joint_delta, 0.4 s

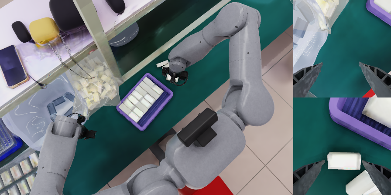R joints 16 -53 -70 -105 21 11 27, 310 -243 26, -1 0 -100, 82 58 -1, 82. L joints -33 -29 64 -103 -66 49 -26, 348 333 132, 0 0 -100, -77 -63 0, 81. Camera 120 124 1089, 18 -15 -97, -64 -77 0

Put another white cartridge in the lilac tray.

R494499501503495503493476 L500500500500500500500501
